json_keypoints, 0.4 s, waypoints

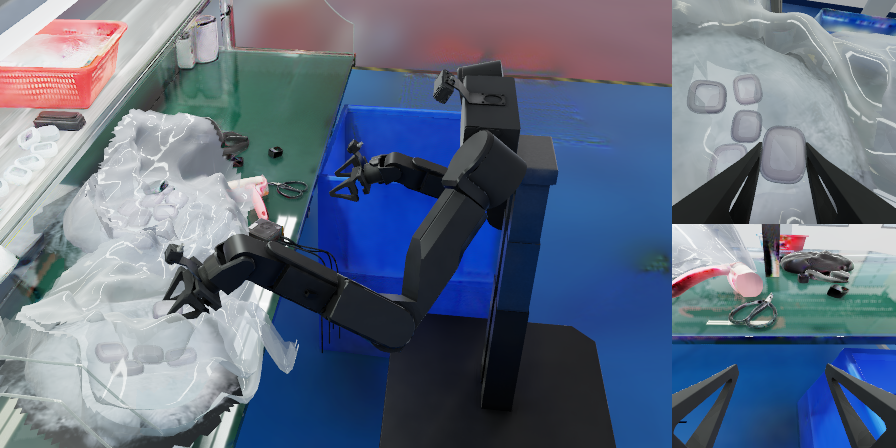R 368 -227 4, 92 0 -39, 1 -100 1, 99. L 569 525 167, 76 32 -57, 40 -92 1, 47. Camera 103 1563 1107, 12 -82 -56, -99 -15 0
{"right": {"points": [257.0, -227.1, 50.4, 367.3, -167.5, 3.3, 368.0, -286.8, 4.9]}, "left": {"points": [477.7, 486.2, 235.4, 581.9, 493.8, 167.5, 555.1, 555.5, 166.6]}}

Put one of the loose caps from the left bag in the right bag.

{"right": {"points": [256.9, -227.1, 50.4, 367.3, -167.1, 3.1, 367.9, -287.1, 4.8]}, "left": {"points": [506.3, 422.0, 365.1, 607.6, 409.0, 294.5, 595.3, 471.9, 294.4]}}
